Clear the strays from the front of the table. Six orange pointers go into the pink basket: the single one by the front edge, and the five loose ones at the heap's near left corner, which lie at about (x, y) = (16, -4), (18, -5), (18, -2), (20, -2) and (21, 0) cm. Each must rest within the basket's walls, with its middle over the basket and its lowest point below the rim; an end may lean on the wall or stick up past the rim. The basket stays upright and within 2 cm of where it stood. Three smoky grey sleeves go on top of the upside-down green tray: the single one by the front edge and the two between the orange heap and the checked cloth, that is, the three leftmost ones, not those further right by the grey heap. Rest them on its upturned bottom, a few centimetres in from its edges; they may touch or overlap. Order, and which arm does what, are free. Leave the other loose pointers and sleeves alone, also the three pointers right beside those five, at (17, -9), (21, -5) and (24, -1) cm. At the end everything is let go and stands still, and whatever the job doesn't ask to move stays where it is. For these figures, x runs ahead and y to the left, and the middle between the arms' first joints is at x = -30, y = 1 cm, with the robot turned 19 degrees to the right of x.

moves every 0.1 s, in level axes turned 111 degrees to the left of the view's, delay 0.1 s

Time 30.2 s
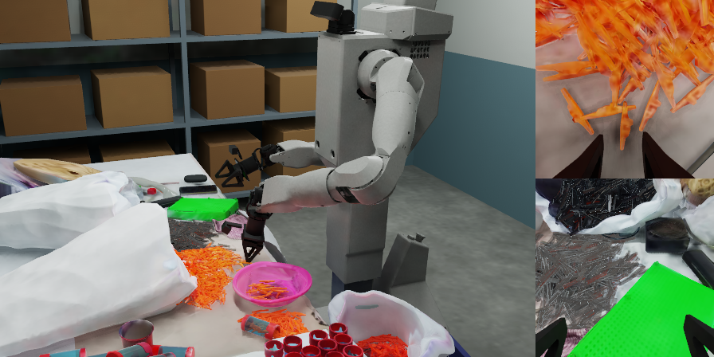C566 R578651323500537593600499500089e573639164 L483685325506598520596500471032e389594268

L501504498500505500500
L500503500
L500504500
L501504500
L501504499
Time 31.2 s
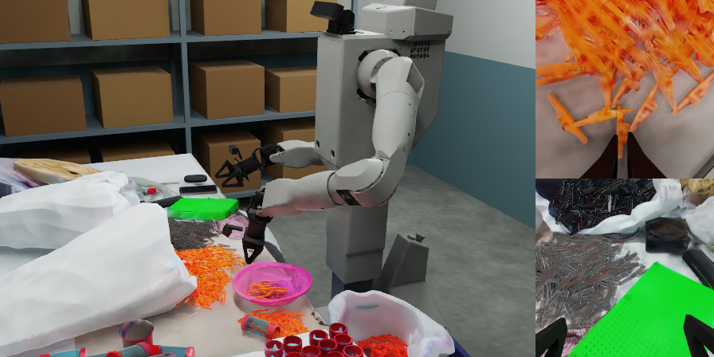C566 R578651323500537593600499500089e573639164 L484688325507598521594500466008e389596267

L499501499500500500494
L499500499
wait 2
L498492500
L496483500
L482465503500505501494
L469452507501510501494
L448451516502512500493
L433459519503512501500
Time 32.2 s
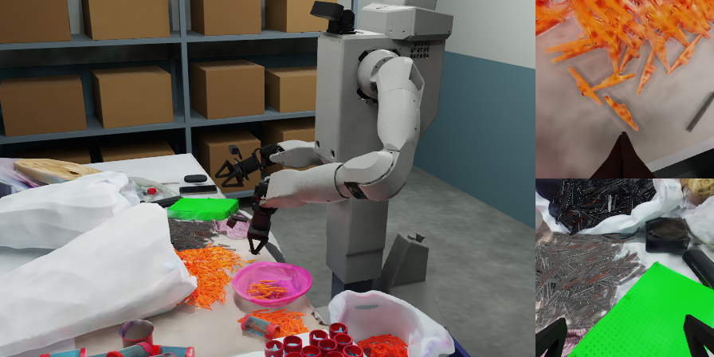C566 R578651323500537593600499500089e573639164 L476674323511598517588498453000e381587263

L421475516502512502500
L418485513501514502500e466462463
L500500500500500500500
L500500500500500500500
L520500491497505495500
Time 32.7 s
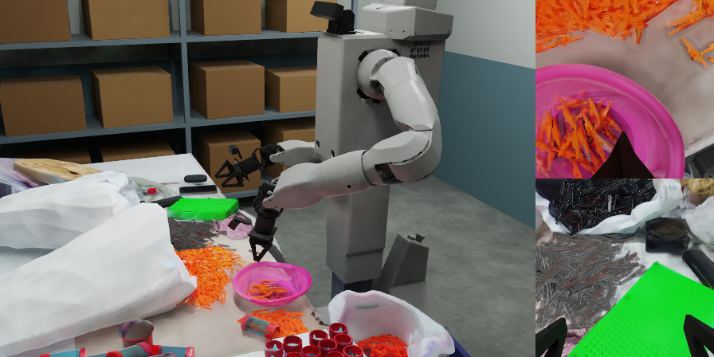C566 R578651323500537593600499500089e573639164 L453669328510598517583501444000e369575253

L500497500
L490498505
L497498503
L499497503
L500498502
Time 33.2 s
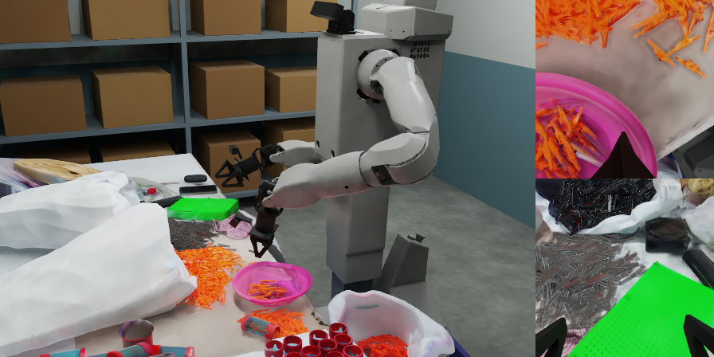C566 R578651323500537593600499500089e573639164 L456670325513598515581498442000e370576254

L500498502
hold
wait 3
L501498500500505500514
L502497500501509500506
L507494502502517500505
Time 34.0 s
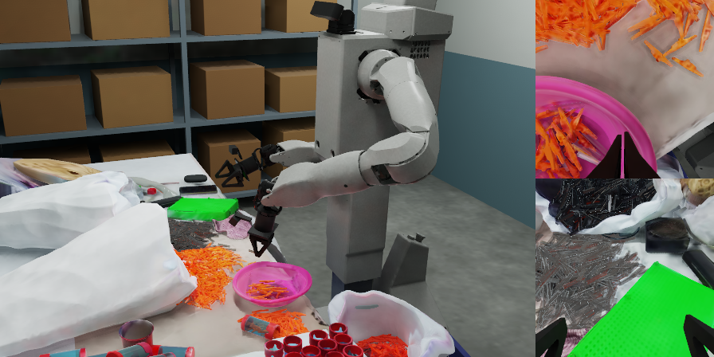C566 R578651323500537593600499500089e573639164 L457668326514598515577499437007e371575256

L512494500501525500500
L516496503501533500507
L522497508502539500507
L524500509503545500510
L526502508503550500507
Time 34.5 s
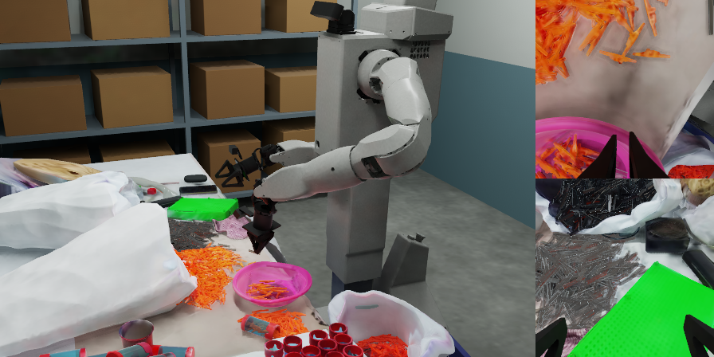C566 R578651323500537593600499500089e573639164 L464669324521598505535498406013e373571263

L526505508503553500509e521505529
L524510507503554501506e523512527
L521518500501555501509e525516525
L519524494500553502507e527518525
L516522496500544501500
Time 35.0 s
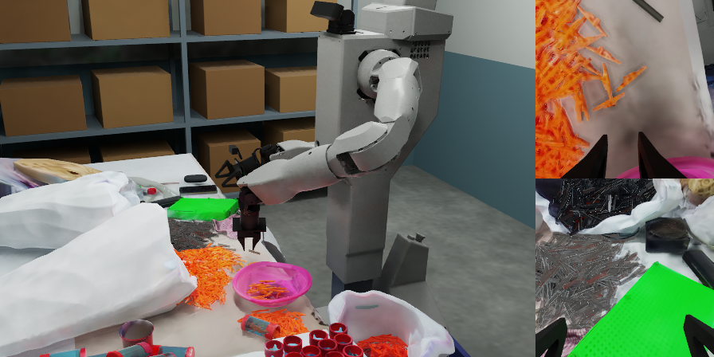C566 R578651323500537593600499500089e573639164 L473673327519598492453502412027e382572274

L514518497500534500500
L508513499500525501500e513519505
L503509503501520501500e509523498
L501510500500514500500e505523493
L496516490498510502500
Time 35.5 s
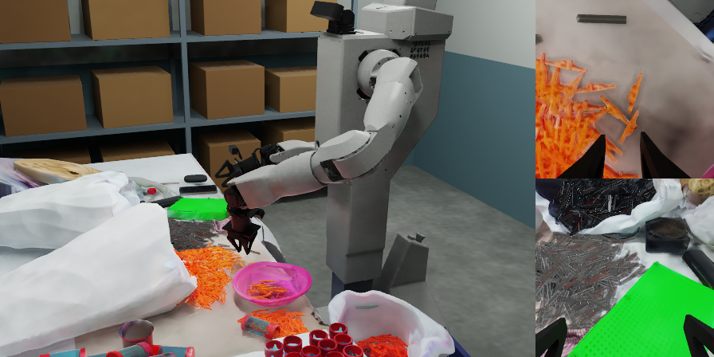C566 R578651323500537593600499500089e573639164 L477677329514598487419504441028e389579279

L498516491498505501500
L500513497e503521491
L500511501e503525487
L499512498e502524486
L496517488
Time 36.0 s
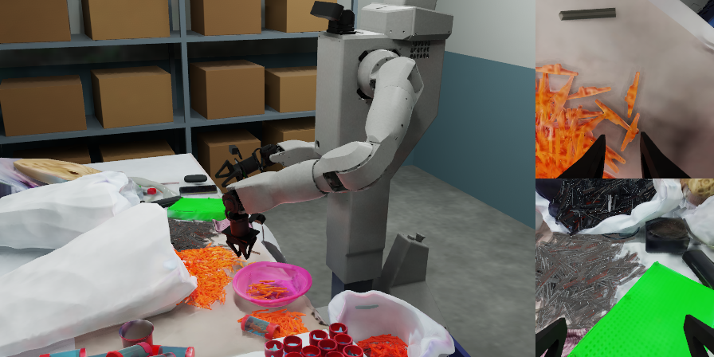C566 R578651323500537593600499500089e573639164 L478680330514598487417504444028e390586277

L498514489
L499505498
L500500502e501507496
L500499502e500507495
L499502499
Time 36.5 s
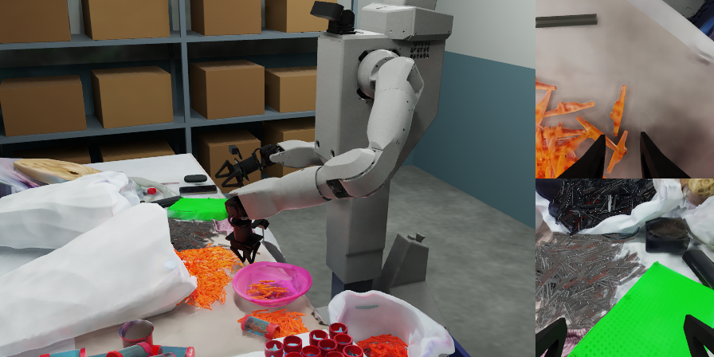C566 R578651323500537593600499500089e573639164 L478683329514598486418503444028e391590274

L497506494
L499501499
L500498502
L500498502
hold
